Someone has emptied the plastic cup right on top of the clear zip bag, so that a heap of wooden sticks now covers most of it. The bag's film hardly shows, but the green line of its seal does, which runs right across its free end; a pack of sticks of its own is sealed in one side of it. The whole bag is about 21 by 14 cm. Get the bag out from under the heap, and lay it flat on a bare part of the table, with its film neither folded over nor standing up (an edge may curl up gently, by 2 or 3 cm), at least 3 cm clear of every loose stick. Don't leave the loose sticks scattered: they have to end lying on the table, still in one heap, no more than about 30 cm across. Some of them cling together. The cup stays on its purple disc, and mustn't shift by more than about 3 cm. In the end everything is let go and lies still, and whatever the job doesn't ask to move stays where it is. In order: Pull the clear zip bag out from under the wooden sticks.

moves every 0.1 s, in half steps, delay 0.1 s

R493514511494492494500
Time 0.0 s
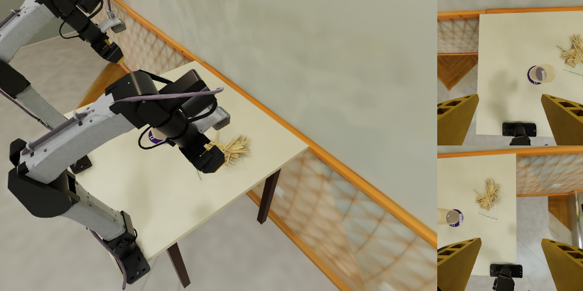C550 R491629356536588530561502421094 L408628466537587532561503421094

R488528521488484489500
R481538530481474481490
R476538530476470474490
R474538528473470471490
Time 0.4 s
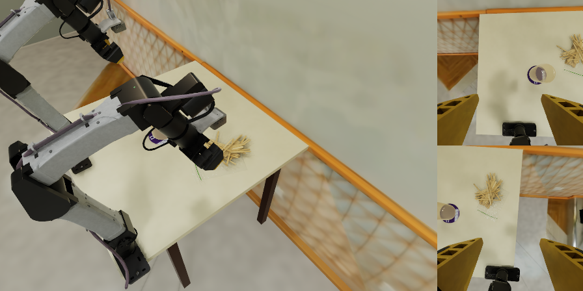C550 R489636361536589529569495428087 L408628466537587532561503421094

R477540525473470471494
R481540526472472469492
R483540525472472469494
R483540525472472469492
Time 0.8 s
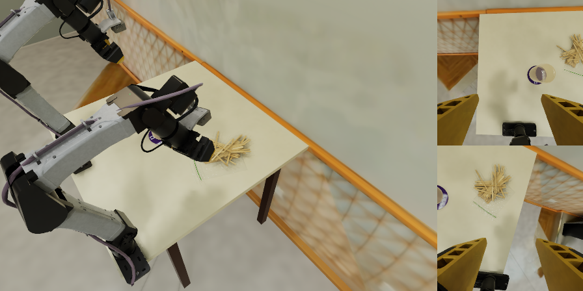C550 R484645369542587525580478444075 L408628466537587532561503421094

R485540524472472469494
R485538524472470468492
R485536524472470468494
R486536526472470468492
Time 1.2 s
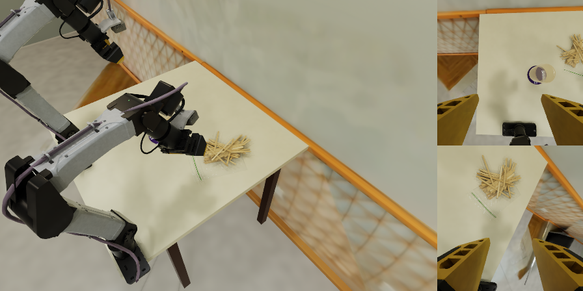C550 R480654375548585521585461465065 L408628466537587532561503421094

R487536528474470469494
R487542530472470469491
R487546530470470470494
R487548530468470469492
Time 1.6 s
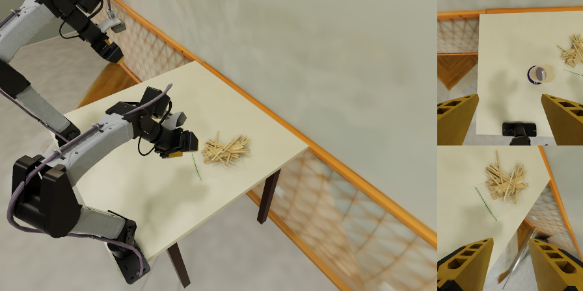C550 R476662382556580522583446487053 L408628466537587532561503421094

R487546530468470469494
R489548529470470468492
R490548527470470468494
R491558522477478476500
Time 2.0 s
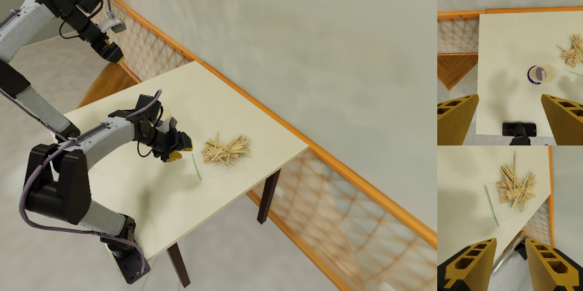C550 R472671389562575522575435510043 L408628466537587532561503421094

R492562520483488483500
R493560515490496489500
R494546513493498492500
R497536510497500492500
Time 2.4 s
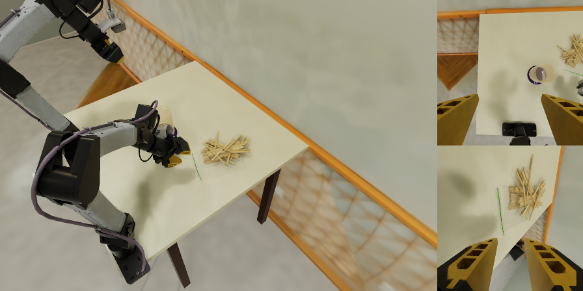C550 R470683393565573521570432522041 L408628466537587532561503421094

R498530507500502494500
R498528505
R499524503
R499518504
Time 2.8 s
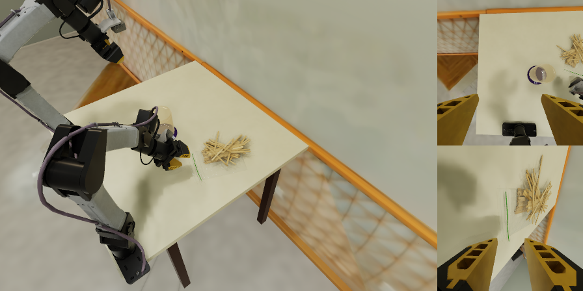C550 R469688394566573521569431524041 L408628466537587532561503421094

R499514503
R499514504503504497500
R499514504503504497500
R499514503501504497500
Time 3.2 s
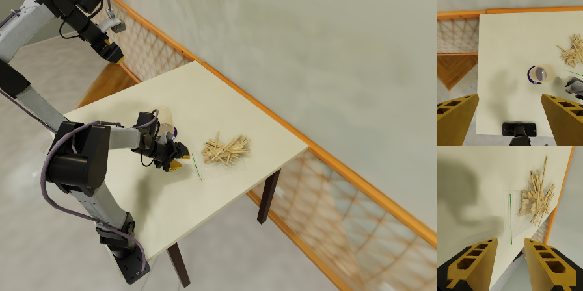C550 R469691395566573521568431524041 L408628466537587532561503421094

R498510501
R501504502503504497500
R501500502505504496500
R500498500503504497500
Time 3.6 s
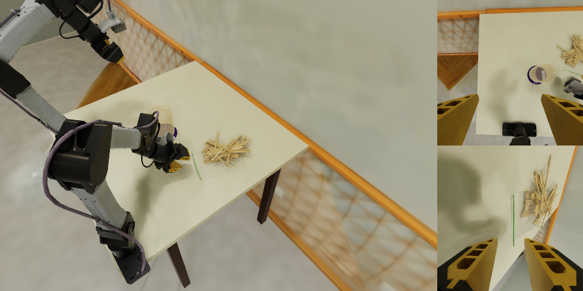C550 R469693395565573521569431524041 L408628466537587532561503421094

R500498500503504497500
R500498500503504497500
hold
hold
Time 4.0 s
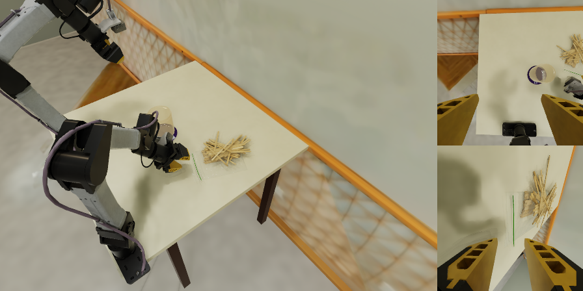C550 R468693395566572521568431523041 L408628466537587532561503421094

hold
hold
hold
R503506503
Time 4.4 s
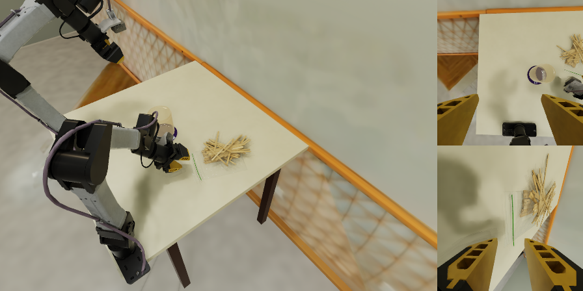C550 R469693395567571520568430522041 L408628466537587532561503421094

R505510507
R504512505496500501500
R506512504
R509510507500502500500
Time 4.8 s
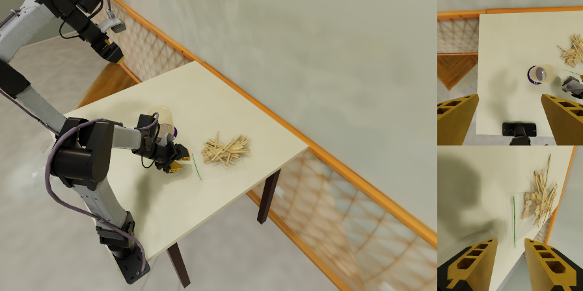C550 R469694396567571520568430522041 L408628466537587532561503421094

R510506509
R510508509
R509510507500504500500
R508508504
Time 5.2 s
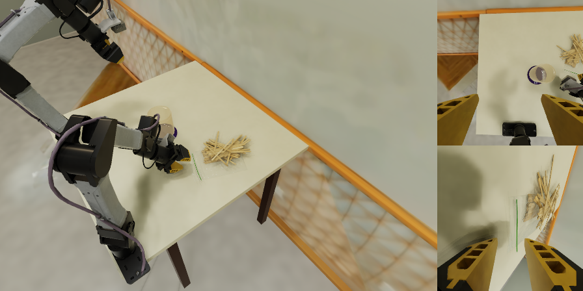C550 R469697397567572520568430522041 L408628466537587532561503421094

R508506506
R509504507
R509508507
R508512504
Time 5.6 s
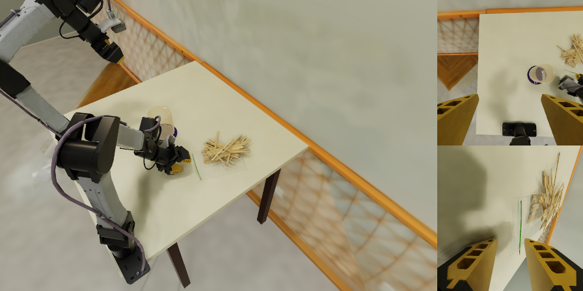C550 R469699397567571519568430522041 L408628466537587532561503421094

R500500500500500500500
R500500500500500500500
hold
R503500497
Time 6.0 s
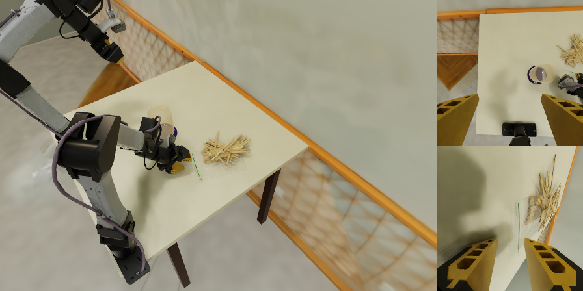C550 R470699398568570520567429521041 L408628466537587532561503421094

R515498499
R523498500
R530498502
R535500503494500502500
R535500504493498505500
R534498511496496506500
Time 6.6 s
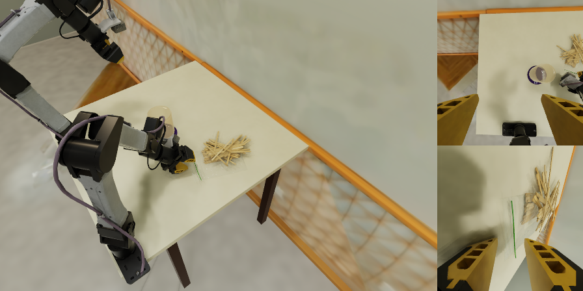C550 R474699398569569519567428519041 L408628466537587532561503421094

R535494515498494505500
R534492520498494505500
R522490520499494504483
R510488518499494504483
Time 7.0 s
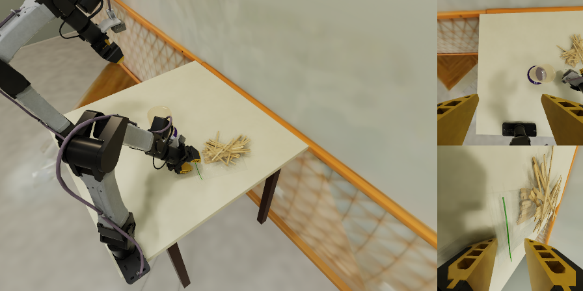C550 R478699397569570517568429520036 L408628466537587532561503421094

R503486516501494504477
R502484516501494504485
R500482517503494503485
R500478517503496503492
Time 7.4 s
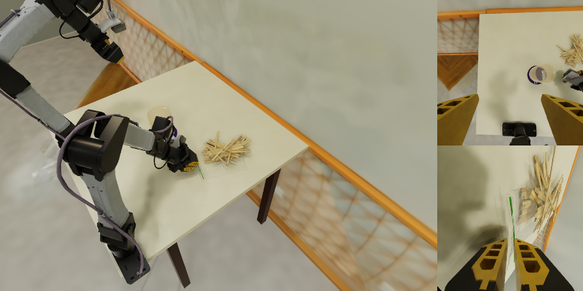C550 R479699397569571516568430521005 L408628466537587532561503421094

R500476517505496502500
R500474519506496504500
R495454517508496504500
R489434517508496504500
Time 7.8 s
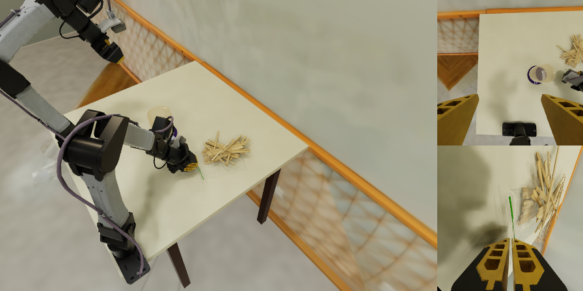C550 R478699396568572514568431523002 L408628466537587532561503421094

R484408521513498502500
R480392526517498500500
R477388525519498500500
R478390521518500498500
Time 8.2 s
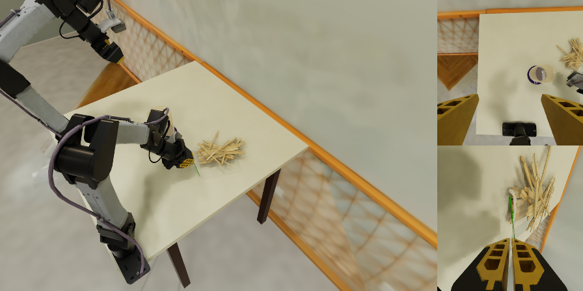C550 R475690395567573513569433526002 L408628466537587532561503421094

R462404513516500498500
R449416505516502497500
R436434499516504498500
R431446497518506498500
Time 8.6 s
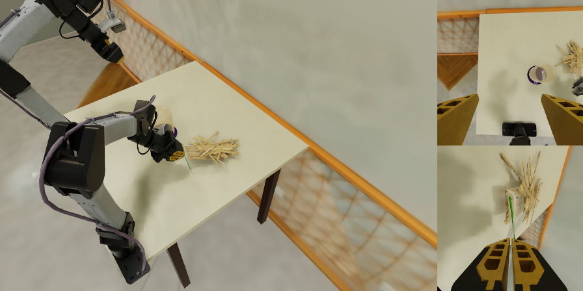C550 R467681394566574514569433529002 L408628466537587532561503421094

R428454496520508497500
R427458496523508498500
R432458499523508500500
R441458500523510500500
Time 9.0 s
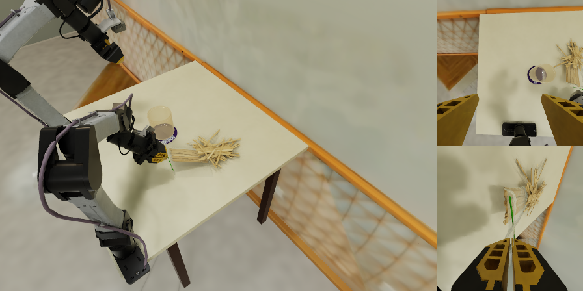C550 R453679390567573514567433531002 L408628466537587532561503421094

R450460503523510500500
R468466507522510501500
R475470507518508502500
R477472506513506502500
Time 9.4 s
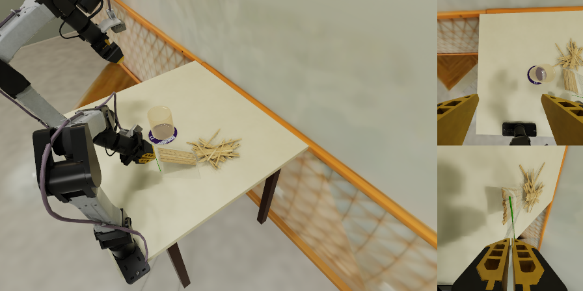C550 R445676388568572516567431526002 L408628466537587532561503421094

R475474507511504502500
R477478508511504500500
R479482507509504501500
R481482507509504501500
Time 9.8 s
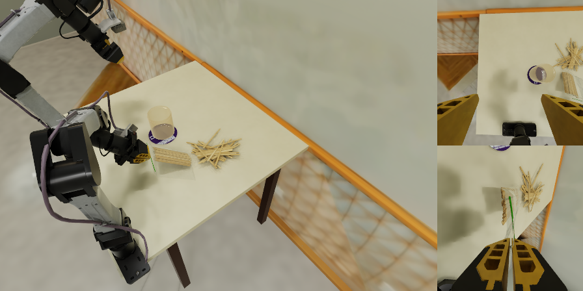C550 R441675387568572517568430524002 L408628466537587532561503421094

R483482506509504501500
R481480507507502502500
R486482509507502502500
R491484512507502502500
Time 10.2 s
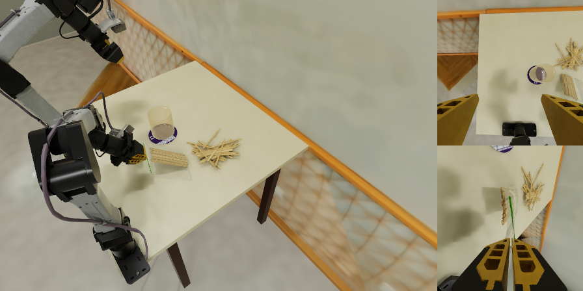C550 R439675387568571517568430523002 L408628466537587532561503421094

R497484510
R497484510
R497484510
R497484510
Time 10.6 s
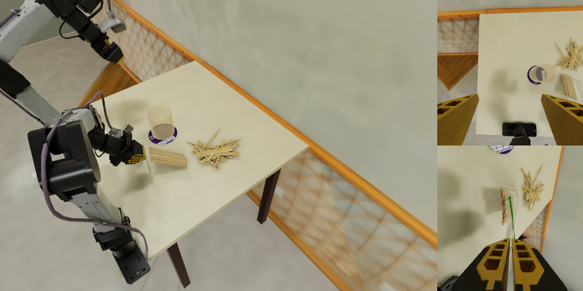C550 R438674387568571517568430521002 L408628466537587532561503421094

R498488507
R499492504
R501494502
R501496502
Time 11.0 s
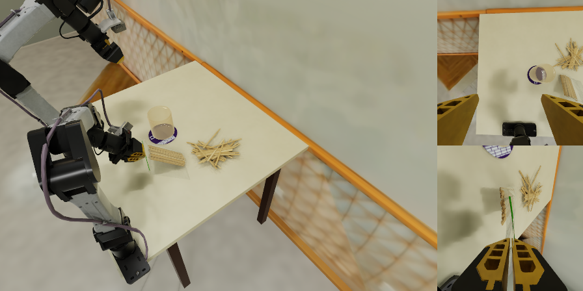C550 R438673388568571518568430520002 L408628466537587532561503421094

hold
hold
R488516496
R476534492
R461558486
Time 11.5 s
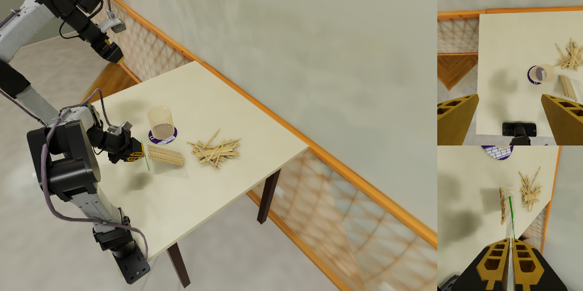C550 R437673388568571519568430520002 L408628466537587532561503421094

R456576477
R470562476496504499500
R472558476498506501500
R473558478499506503500
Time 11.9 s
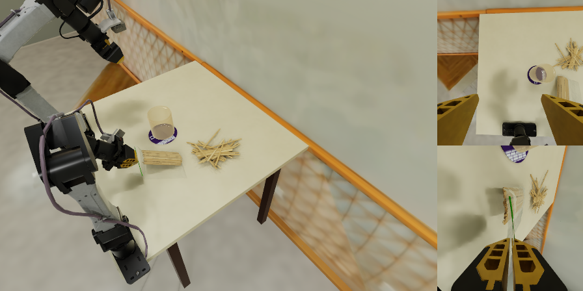C550 R430681387568570520567429522002 L408628466537587532561503421094

R470562476496506501500
R476558474494506502500
R481550475497506503500
R485546476497506503500
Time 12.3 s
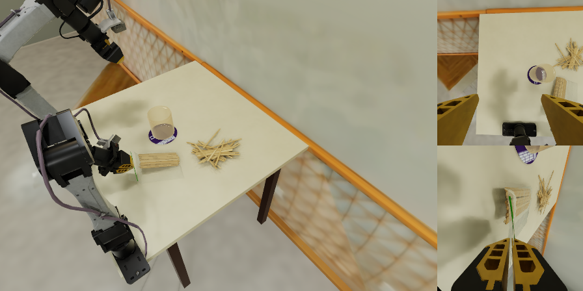C550 R425687386569570521566428521002 L408628466537587532561503421094

R489540476495504504500
R494534477494504502500
R496532478494504502500
R496536478494504502500
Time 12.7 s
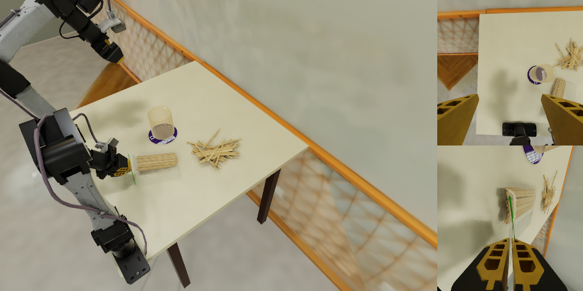C550 R422690386568570521567428519002 L408628466537587532561503421094

R498538477492504503500
R498538477492502501500
R499534479492502501500
R501528478492502501500
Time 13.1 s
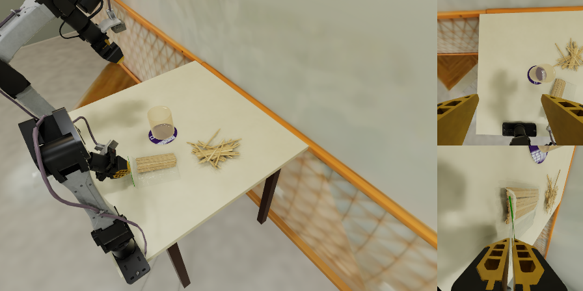C550 R421693385568570521567428519002 L408628466537587532561503421094

R503522480492504501500
R505520479492504503500
R504520482494502502500
R504520482494502502500
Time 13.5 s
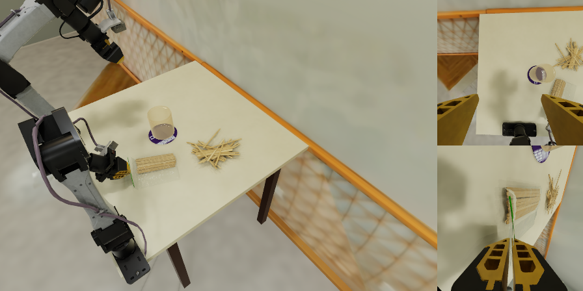C550 R421694385568570521567428519002 L408628466537587532561503421094

R503514484494502500500
R500510489
R501506496
R501504496
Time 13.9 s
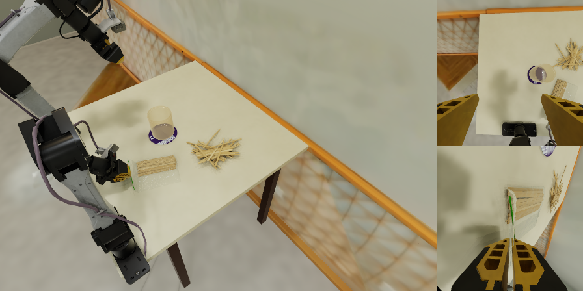C550 R421695383568570519568429520002 L408628466537587532561503421094

R501502497
hold
hold
hold
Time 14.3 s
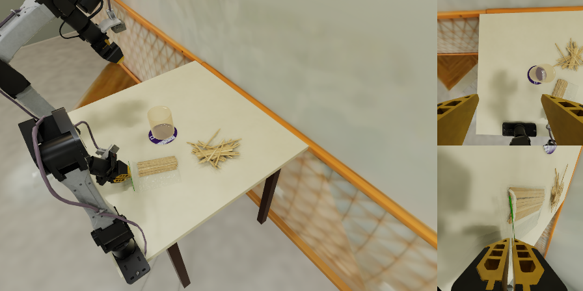C550 R421696383568571518568429520002 L408628466537587532561503421094

hold
R497508499498500507527
R493516498496500512527
R490520495492500524516
R483518493487498536500
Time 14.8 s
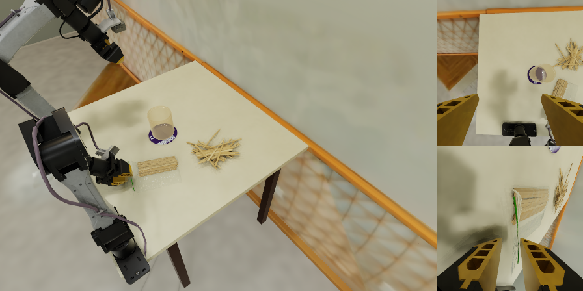C550 R420698383565573518571432520027 L408628466537587532561503421094

R480510492484498546500
R476500492484496550500
R469500490483494553500
R466502489481492553500
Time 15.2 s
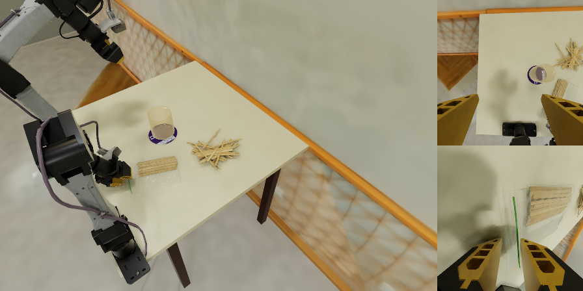C550 R418701382551585513582447521027 L408628466537587532561503421094

R462502488484492550500
R457500487485492548500
R450498484488494538500
R443498482491494529500
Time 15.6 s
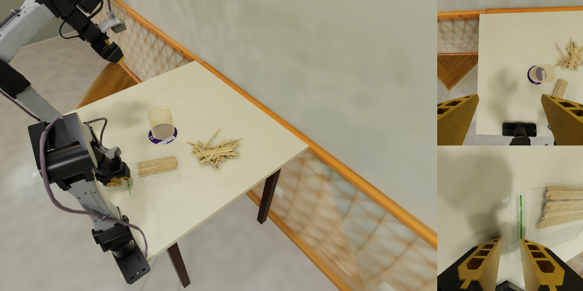C550 R414702380530595507592470525027 L408628466537587532561503421094

R439490483495496521500
R435482483495496517500
R439444490498500513523
R451406498501502510523
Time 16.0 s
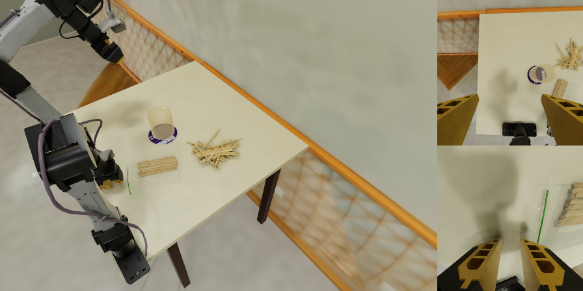C550 R407701376523597502593477529033 L408628466537587532561503421094

R460376514508504512531
R465360521513504512521
R473398520515502512510
R479442518515502512500
